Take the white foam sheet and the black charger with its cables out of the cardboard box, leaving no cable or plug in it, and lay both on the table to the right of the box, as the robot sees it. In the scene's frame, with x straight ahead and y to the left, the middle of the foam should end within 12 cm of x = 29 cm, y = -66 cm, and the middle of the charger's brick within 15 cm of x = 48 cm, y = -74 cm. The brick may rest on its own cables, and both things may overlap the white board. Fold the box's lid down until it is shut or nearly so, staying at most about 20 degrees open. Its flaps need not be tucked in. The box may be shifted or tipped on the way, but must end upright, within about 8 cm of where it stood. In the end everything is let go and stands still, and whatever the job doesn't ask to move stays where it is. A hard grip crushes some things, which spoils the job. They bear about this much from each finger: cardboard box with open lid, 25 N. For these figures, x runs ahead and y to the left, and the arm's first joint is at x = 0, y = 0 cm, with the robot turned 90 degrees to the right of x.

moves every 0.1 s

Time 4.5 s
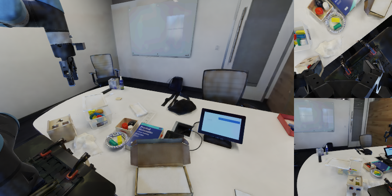C527 R418543373501600498536498407085

R504503498500499500493
R509506496500497500493
R520515491500494500485
R528522487500491500492
R540531481500488501485
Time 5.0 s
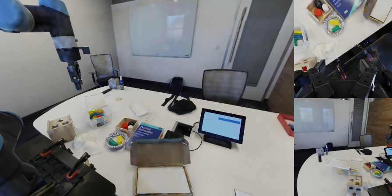C527 R426548370502600499543498410071

R546536478500485501493
R551540476499484501485
R552541475499484501493
R552541475499484501486
R552541475500484501493
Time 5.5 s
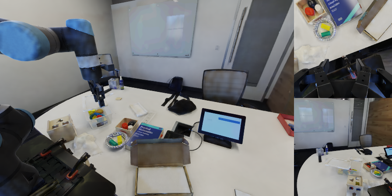C527 R449564360502600499564498423053

R551541476500483501486
R551541475500484502492
R551541475500484502485
R551541475500484501492
R552541476500483501485
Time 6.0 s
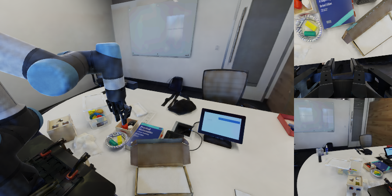C527 R473582349501600499582499442034

R552540476500483501493
R552540475500484501485
R552540475500484501493
R552540475500484501486
R553540476500483501493
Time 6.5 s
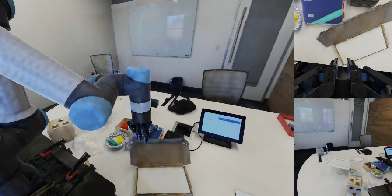C527 R497599339501600500594499465017

R552540476500484500485
R552540476500484501492
R551539476500484501488
R551539476500484501495
R544535479500486500495
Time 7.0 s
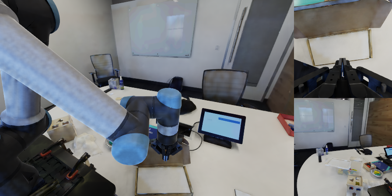C527 R521616329501600500600499490001

R538530482500488501500
R525521487500492501500
R517515491500494501500
R506508495
R502505498
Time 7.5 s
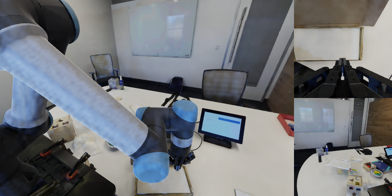C527 R530623325500600500600500501001

R499503499
R499502499
R498502499
R498502499
R498502500
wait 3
R504511501
R508521501
R516539502
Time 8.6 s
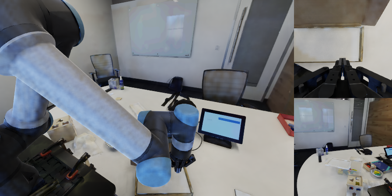C527 R532628324500600500600500501001

R521548503
R522552504
R519548504500499500499
R511538503
R506530502
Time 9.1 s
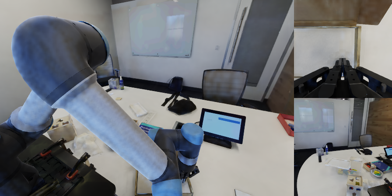C527 R539649325499600500600501501001

R502521501
R503518501
R503513502500500499514
R502510502
R500504501500500501514
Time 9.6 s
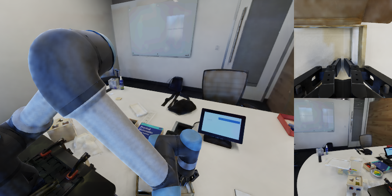C527 R539655325500600500600500501014

R498501501
R496499501500499503511
R496498501500499503511
R496497501500500504520
R496497501500500503510
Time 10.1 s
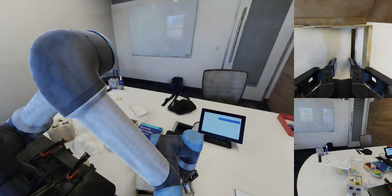C527 R537656325494600500600506502030

R496497501500500503518
R496497501500500503509
R496497500500500504512
R497496500500500504500
R499494498500500508500
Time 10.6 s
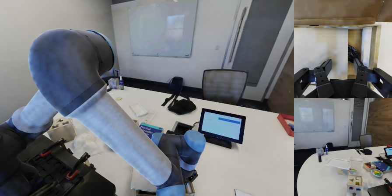C527 R535656325488599500599512502047

R501492497500500513500
R502492494500500516500
R502493493500500516500
R502495492500500512500
R502496493500500509500
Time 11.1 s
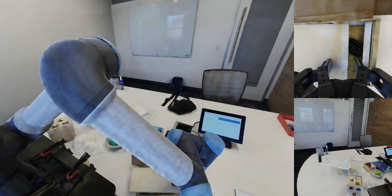C527 R535653323466594500594534502047

R501499496500500504500
R501500498
hold
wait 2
R498500500500500502495
R496501500500500505495
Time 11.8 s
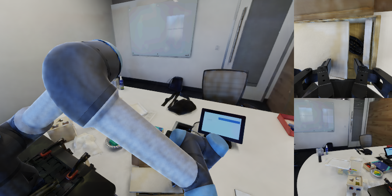C527 R534653322463593500593537502045

R492502500499500510495
R489502500499500513500
R488502500500499514500
R488501501500499513500
R491501501500500509500
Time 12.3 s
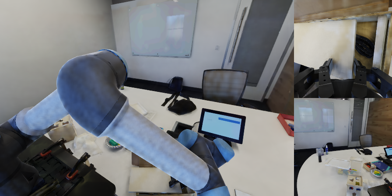C527 R529654322446584499584554502042

R493500501500500506500
R497500501500500502460
R499499501500500501460
R501499501500500500460
R500499501500500500471
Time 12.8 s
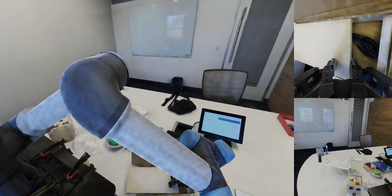C527 R528654322443582499582557502029

R501500501500500500471
R500500501500500500472
hold
hold
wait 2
R501495501
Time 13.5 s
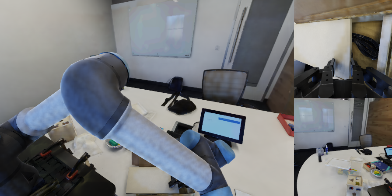C527 R528654322442582499582558502028

R502490501
R504476501
R506464501500500500490
R506447501500500502474
R505437501500500504478
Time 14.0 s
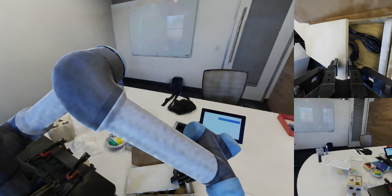C527 R529641322440580499580560502016

R506428501500500505482
R507425501500500504487
R508423501500500504487
R509423502500500503488
R509438502499500503490
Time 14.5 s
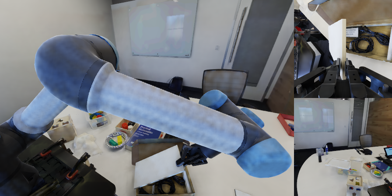C527 R531610322434575499575566501009

R507452502499500501491
R503475501500500500491
R501487501
R501496501
R501495501
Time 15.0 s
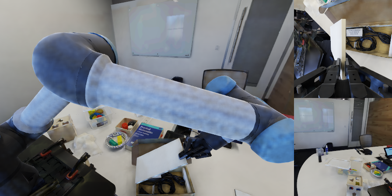C527 R532602322433574499574567501009

R501495501
R501496501
R501497501
R500498501
hold
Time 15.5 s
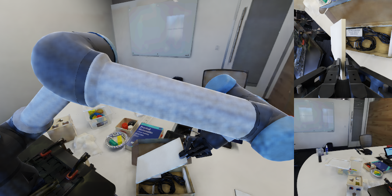C527 R533601322433574499574567501009

hold
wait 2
R506502498500495500491
R511503495499491501491
R525508487499481501491
R534513481499475501491
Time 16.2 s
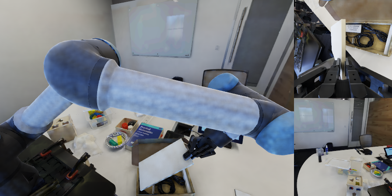C527 R538601319434574489573567512009

R545518476500466501491
R548519474500463501491
R551520473500461501491
R551521473500462501491
R551522475500463502491
